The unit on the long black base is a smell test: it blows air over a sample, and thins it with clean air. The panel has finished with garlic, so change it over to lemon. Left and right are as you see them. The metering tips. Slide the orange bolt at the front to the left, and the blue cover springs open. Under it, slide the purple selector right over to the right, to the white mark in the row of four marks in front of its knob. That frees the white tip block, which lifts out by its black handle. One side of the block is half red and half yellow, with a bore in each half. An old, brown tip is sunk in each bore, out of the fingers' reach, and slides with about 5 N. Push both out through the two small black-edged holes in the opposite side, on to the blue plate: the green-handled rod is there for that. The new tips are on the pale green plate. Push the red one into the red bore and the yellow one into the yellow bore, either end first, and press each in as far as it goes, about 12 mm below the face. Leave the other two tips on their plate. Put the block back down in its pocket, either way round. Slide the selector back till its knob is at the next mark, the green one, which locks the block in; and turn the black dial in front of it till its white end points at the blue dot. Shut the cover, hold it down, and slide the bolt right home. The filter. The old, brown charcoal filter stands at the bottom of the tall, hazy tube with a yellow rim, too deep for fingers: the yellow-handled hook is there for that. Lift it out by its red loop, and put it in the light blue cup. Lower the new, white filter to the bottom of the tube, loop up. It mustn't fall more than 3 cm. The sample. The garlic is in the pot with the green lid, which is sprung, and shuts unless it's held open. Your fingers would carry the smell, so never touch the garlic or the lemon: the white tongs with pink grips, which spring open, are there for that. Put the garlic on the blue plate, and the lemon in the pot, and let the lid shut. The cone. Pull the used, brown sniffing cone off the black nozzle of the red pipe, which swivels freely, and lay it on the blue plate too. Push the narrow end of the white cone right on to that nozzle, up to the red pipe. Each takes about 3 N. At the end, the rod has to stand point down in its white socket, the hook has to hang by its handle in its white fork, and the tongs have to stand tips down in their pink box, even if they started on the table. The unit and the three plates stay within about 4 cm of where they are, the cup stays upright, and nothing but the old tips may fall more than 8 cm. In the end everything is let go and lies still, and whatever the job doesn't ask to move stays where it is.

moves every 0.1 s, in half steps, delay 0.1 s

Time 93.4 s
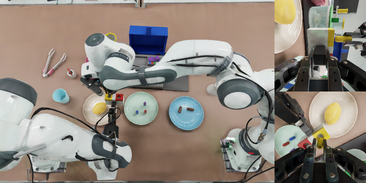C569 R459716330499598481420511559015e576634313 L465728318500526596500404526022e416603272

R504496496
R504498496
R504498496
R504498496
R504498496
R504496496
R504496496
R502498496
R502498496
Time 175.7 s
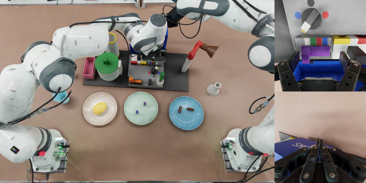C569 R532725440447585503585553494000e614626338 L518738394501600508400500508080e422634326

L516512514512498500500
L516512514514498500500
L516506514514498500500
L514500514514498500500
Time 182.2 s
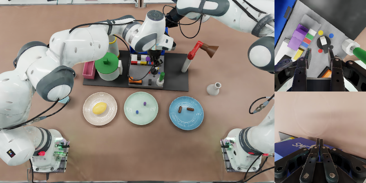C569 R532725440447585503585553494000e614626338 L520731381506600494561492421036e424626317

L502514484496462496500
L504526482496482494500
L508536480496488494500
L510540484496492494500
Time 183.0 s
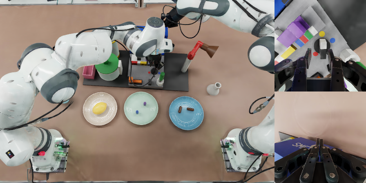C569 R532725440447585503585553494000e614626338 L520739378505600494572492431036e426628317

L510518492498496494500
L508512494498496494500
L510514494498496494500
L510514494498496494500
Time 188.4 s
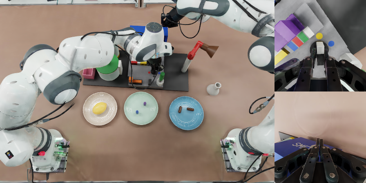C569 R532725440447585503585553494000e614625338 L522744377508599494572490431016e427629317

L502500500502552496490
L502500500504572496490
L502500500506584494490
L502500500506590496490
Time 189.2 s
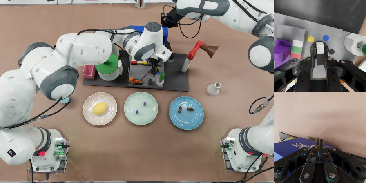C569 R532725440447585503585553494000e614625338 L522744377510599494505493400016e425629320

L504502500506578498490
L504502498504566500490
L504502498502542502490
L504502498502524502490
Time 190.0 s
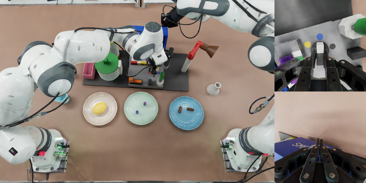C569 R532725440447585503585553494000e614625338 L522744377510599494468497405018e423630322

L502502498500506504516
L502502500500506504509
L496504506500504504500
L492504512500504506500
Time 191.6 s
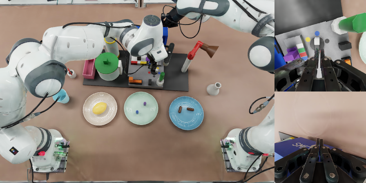C569 R532725440447585503585553494000e614625338 L516729374509599496470499405000e416618316

L388490471520480508500
L388492471520480506500
L390488473520480506500
L394484473520482506500
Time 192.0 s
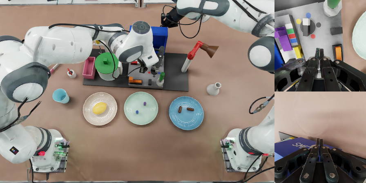C569 R532725440447585503585553494000e614625338 L503729370507600503477505403000e410609310

L396482475520482506500
L398482475520482504500
L400480475522482504500
L404490475522482504500
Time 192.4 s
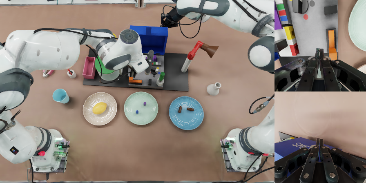C569 R532725440447585503585553494000e614625338 L489729366504599511485511402000e403602303

L410496473520482504500
L436496479516488502500
L458512486512492500500
L476522494510494500500
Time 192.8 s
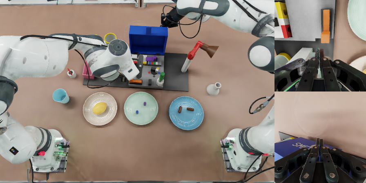C569 R532725440447585503585553494000e614625338 L478730362502599517491517402000e398598297

L486530500508494500500
L492528502508496500500
L500528506506498500500
L506526508
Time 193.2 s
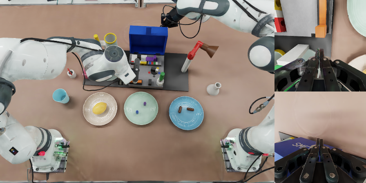C569 R532725440447585503585553494000e614625338 L475734360501598519493519402000e397597297

L510526510
L512526510
L512526510
L512526510
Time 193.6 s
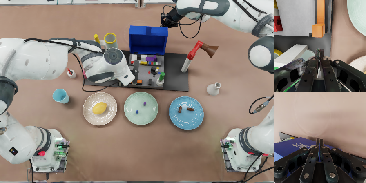C569 R532725440447585503585553494000e614625338 L474737360501598519492519402000e398598297

L514524510
L514518512
L514512512
L514508514
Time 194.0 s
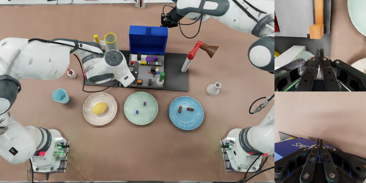C569 R532725440447585503585553494000e614625338 L474739359501598518492519402000e399599299

L514504514
L514504514
L514504514
L514504514
L514504514
L512504512
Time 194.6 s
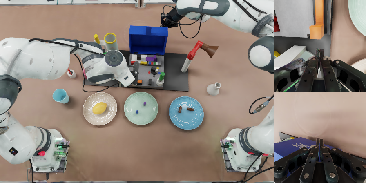C569 R532725440447585503585553494000e614625338 L474739360501598520493520402000e399599299

L512504510
L510504508
L510502508
L508500508
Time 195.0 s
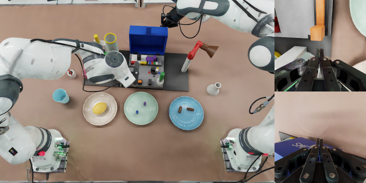C569 R532725440447585503585553494000e614625338 L475740360501598520493520402000e400599299

L508500508
L508500508
L508500508
L508500508
L508500508
L508500508
L504500506
hold
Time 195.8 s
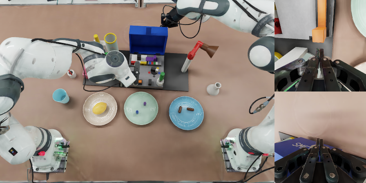C569 R532725440447585503585553494000e614625338 L476740361502598521493521402000e400600300

hold
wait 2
R500490484
R498482468500500498500
R496474454500500496500
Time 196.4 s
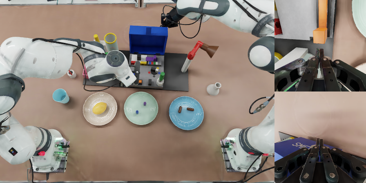C569 R532725440447585503585553494000e615624337 L476740361502598521493521402000e400600300

R497466442
R495462436500502494500
R497464432500502494500
R497466426500502490500
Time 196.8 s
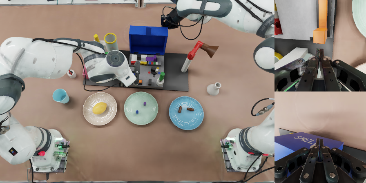C569 R531719432449586504586551495000e615618332 L476740361502598521493521402000e400600300

R497468412498500488500
R495474400498500484500
R495476390498500482500
R495484384496500480500
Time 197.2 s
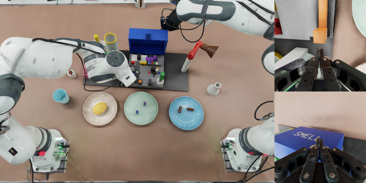C569 R530714422454589505589546494000e615611324 L476740361501598521493521402000e400600300

R497492378496500480500
R497506374494500480500
R497516372494500480500
R499530372494498480500
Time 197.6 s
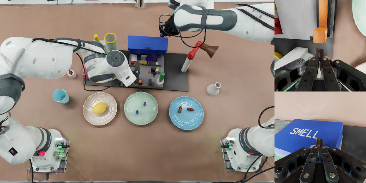C569 R529712411461592505592540494000e615605316 L476740361501598521493521402000e400600300

R499540374494498478500
R501554380494498478500
R501562386494500478500
R503574394494500478500
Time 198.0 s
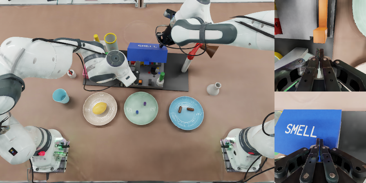C569 R528715396469595504595531494000e614602310 L476740361501598521493521402000e400600300

R505580402494500478500
R507588414496500478500
R509590426496500480500
R512586446496500484500
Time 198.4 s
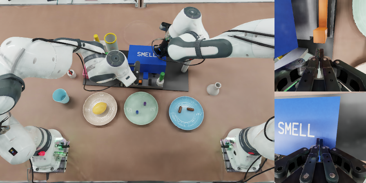C569 R528724383478598502597522493000e612601307 L476740361501598521493521402000e400600300

R514582464498500488500
R510564484498500492500
R506548498
R502538504
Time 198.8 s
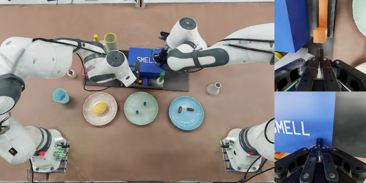C569 R529730378481598502598519493000e611601306 L476740361501598521493521402000e400600300

R502538504
R502538504 L518500498
R502538504 L538500496
R502538504 L556500494
R502538504 L568504495
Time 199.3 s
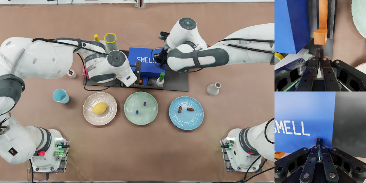C569 R529730378481598502598519493000e611601306 L478738361501598521492521403000e401600300

R502538504 L556512496
R502538504 L552518498
R502538504 L552520500
R502538504 L552520500
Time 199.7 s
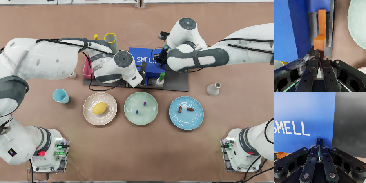C569 R529730378481598502598519493000e611601306 L485737360500598521492521403000e404601300

R502538504 L546518500
R502538504 L544518500
R502538504 L540518500
R502538504 L540516500
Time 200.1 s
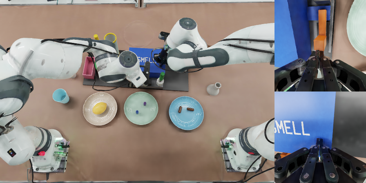C569 R529730378481598502598519493000e611601306 L489738360500598521492521403000e406603301

R502538504 L540516500
R502538504 L540516500
R502538504 L538516500
R502538504 L532516500
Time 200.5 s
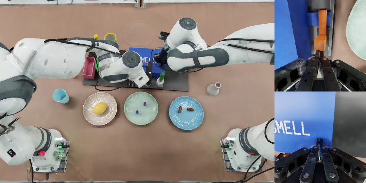C569 R529730378481598502598519493000e611601306 L491738360500598521492521403000e407603302

R502538504 L526516500
R502538504 L524516500
R502538504 L524516500
R502538504 L524514500
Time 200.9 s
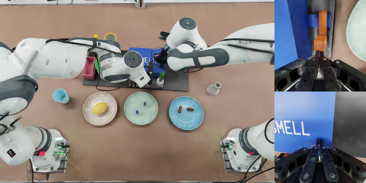C569 R529730378481598502598519493000e611601306 L492739360499598521493521402000e408604302

R502538504 L524510500
R502538504 L524506500
R502538504 L524502498500500494500
R502538504 L524500498500500494500
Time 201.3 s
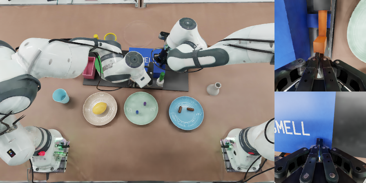C569 R529730378481598502598519493000e611601306 L492740360499598520493520402000e409605303

R502538504 L502480500498502494500
R502538504 L480460504498502494500
R502538504 L468434508492502494500
R502538504 L458406510484502496500
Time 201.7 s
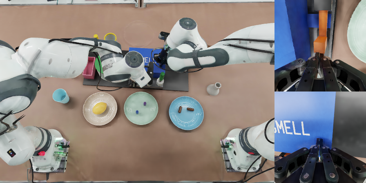C569 R529730378481598502598519493000e611601306 L492739361499598520494520402000e407604303

R502538504 L446388510480502498500
R502538504 L448408504484502500500
R502524504 L444414502484502500500
R502510504 L442420499480502502500
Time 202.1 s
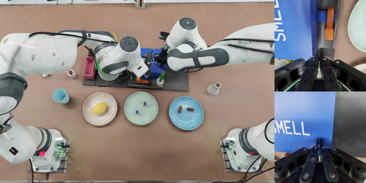C569 R529730378481598502598519493000e611601306 L488725364501599514495514401000e401600300

R502496504 L440414501476504502500
R502494504 L450432502480504502500
R502476504 L442432513482504500540
R502458504 L432434521484502500540
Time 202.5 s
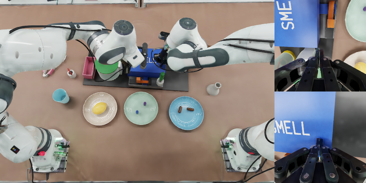C569 R530729378482598501598518493000e611601306 L482714368499600505495505400006e396598298

R500460504 L422444533486502498540
R498466506 L416450543490502498538
R496478506 L414458547492504496526
R496486506 L414464545492504498515
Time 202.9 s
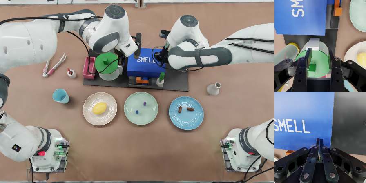C569 R530725378482598501598518493000e612600304 L472708377499600503495503400047e393597298

R496492506 L416466543492504496500
R494494506 L418466541492502496500
R494494506 L420464541492502496500
R494494506 L420464541492504496500
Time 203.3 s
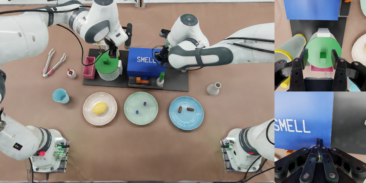C569 R530725378482598501598518493000e612600304 L463706386498600503495503400049e391597299

R490490506506488500540 L422462541494504496500
R486486506510474504540 L422462541494504496500
R482484504516462506540 L424464541494504496500
R478482504520454510533 L424466543492504494500
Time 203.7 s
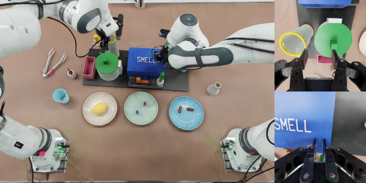C569 R529724379482598503598518501026e612600304 L453702396498600503495503400049e389597301

R478482502522450510520 L428478547492504494500
R482482496522448512507 L432490551492504494500
R484482494520446512500 L444514556492504494500
R488482496520448512500 L453532560492504494500
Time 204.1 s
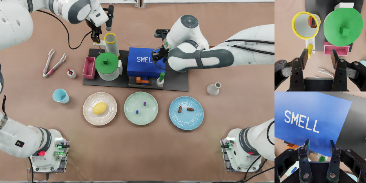C569 R525722379476597508593520531047e613599303 L441699406497600503495503400049e388598304

R488480496520448512500 L468552552492504494500
R488480496520450514500 L476564546492504494500
R486480496520450514500 L486568532494504494500
R488482496522450514500 L492568520496504492500
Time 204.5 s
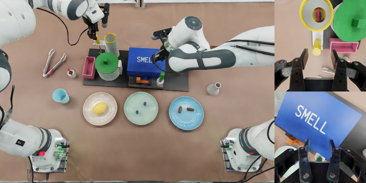C569 R523719379469595510581521555047e614598302 L438708413497600501495501400049e389601311

R488482498522450512500 L496562508496504492500
R490482498522450512500 L494556502498504494500
R494484498516464510500 L492536498498504494500
R494484500516464510500 L490520494498504494500
